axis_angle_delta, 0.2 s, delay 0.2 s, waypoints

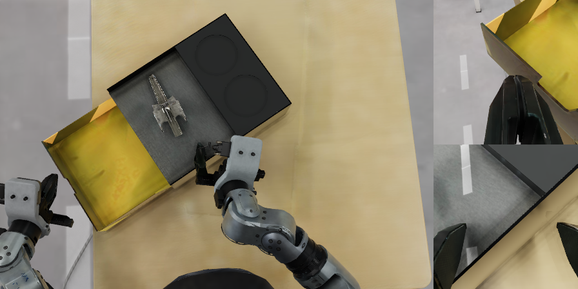R 287 -19 59, 75 9 -66, -18 -92 -34, 77. L 268 286 49, 79 -24 -56, -27 -96 2, 0. Camera 149 5 859, 19 -2 -98, -10 -99 0

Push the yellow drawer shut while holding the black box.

right position: 0.1 -0.2 0.0; rotation: -0.98 0.15 0.09 0.2; gripper: 7.8
left position: 1.3 -2.7 -0.2; rotation: 0.31 0.09 -0.95 6.0
